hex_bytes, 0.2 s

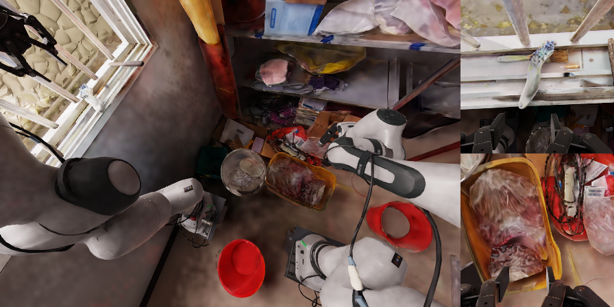R 352 768 237, -8 100 -2, 71 7 70, 49. L -527 215 360, -16 98 7, 41 0 91, 60. Camera 1346, -16 92 36, 99 17 0

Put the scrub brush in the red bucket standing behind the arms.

8008008008008008007148488019237F183886553E
